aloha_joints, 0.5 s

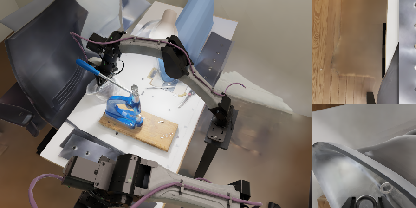R joints 2 140 131 -61 -18 14, 551 -163 120, 31 32 -89, -10 -92 -37, 16. L joints 13 73 91 -79 5 10, 270 278 323, 49 2 -87, 3 -100 0, 90. Camera 53 369 977, 22 -51 -83, -92 -39 0
[0.228, 1.274, 1.585, -1.382, 0.093, 0.177, 1.00, 0.029, 2.441, 2.285, -1.068, -0.318, 0.243, 0.17]

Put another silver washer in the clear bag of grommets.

[0.228, 1.274, 1.585, -1.382, 0.093, 0.177, 1.00, 0.029, 2.441, 2.286, -1.056, -0.318, 0.243, 0.32]
